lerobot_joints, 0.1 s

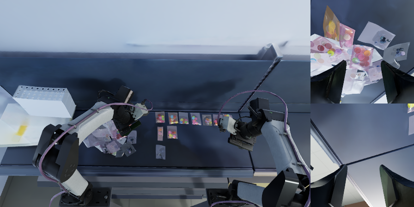R joints -11 75 57 -66 -9 -83, 221 -359 115, 13 14 -98, 95 -31 9, 57. L joints -26 97 68 -47 9 35, 293 166 76, 15 -24 -96, -88 -48 -2, 62. Camera -83 35 898, 53 -1 -85, 1 -100 2
{"right_j1.pos": -10.8, "right_j2.pos": 75.2, "right_j3.pos": 57.1, "right_j4.pos": -65.7, "right_j5.pos": -9.3, "right_j6.pos": -82.6, "right_grip.pos": 66, "left_j1.pos": -25.6, "left_j2.pos": 96.9, "left_j3.pos": 67.7, "left_j4.pos": -46.7, "left_j5.pos": 8.6, "left_j6.pos": 35.1, "left_grip.pos": 71}

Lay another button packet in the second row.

{"right_j1.pos": -8.1, "right_j2.pos": 72.8, "right_j3.pos": 54.7, "right_j4.pos": -72.0, "right_j5.pos": -4.1, "right_j6.pos": -86.1, "right_grip.pos": 65, "left_j1.pos": -23.7, "left_j2.pos": 95.0, "left_j3.pos": 65.3, "left_j4.pos": -47.2, "left_j5.pos": 12.1, "left_j6.pos": 43.7, "left_grip.pos": 72}
